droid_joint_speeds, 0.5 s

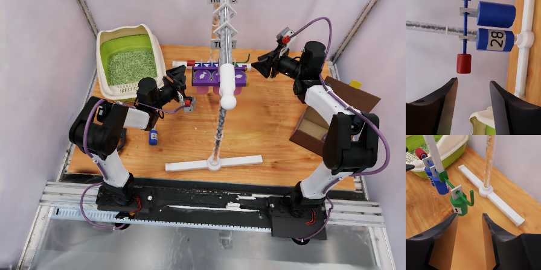R joints 5 96 65 20 -47 -9, 459 -138 255, 59 80 -12, 80 -59 2, 31. L joints -16 98 36 60 29 84, 432 128 196, 71 -70 -3, -11 -7 -99, 44. Camera -193 27 921, 46 2 -89, 6 -100 1

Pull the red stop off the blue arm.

[0.00, 0.00, 0.00, 0.00, 0.00, 0.00, 0.66, 0.00, 0.00, 0.00, 0.00, 0.02, 0.00, 0.50]
